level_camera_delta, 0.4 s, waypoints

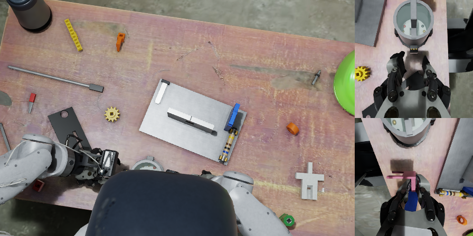R 45 1245 3, -34 93 9, 27 0 96, 10. L -181 1255 43, 69 71 -12, -16 -1 -99, 42. Camera 1303, 0 99 15, 100 0 0

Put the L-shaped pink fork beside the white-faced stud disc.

R479518494500491500490 L500500500500500500501
